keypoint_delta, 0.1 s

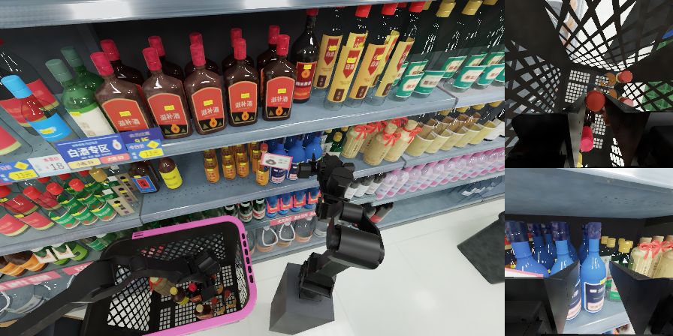R 248 544 533, 0 0 100, 100 0 0, 45. L -176 992 237, 31 94 14, 41 0 -91, 22. Camera 736, 0 75 66, 100 0 0

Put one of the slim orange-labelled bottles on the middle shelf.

R450500468473499491481500505 L508432514492499524509499483
